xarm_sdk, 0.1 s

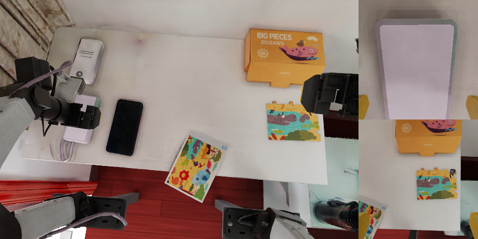R 271 -280 311, 47 1 -88, 2 -100 -1, 94. L 260 300 49, 16 -4 -99, -9 -100 2, 93. Camera 97 -7 698, 26 2 -97, 8 -100 0
right.set_servo_cartesian([270.7, -279.9, 310.5, -179.5, -27.8, 0.8])
right.set_gripper_position(850)
left.set_servo_cartesian([260.2, 300.4, 49.4, 178.8, -9.6, -5.1])
left.set_gripper_position(844)

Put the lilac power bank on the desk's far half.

right.set_servo_cartesian([270.9, -279.8, 310.7, -179.5, -27.9, 0.8])
left.set_servo_cartesian([257.5, 300.5, 31.1, 178.6, -9.0, -5.1])
left.set_gripper_position(850)
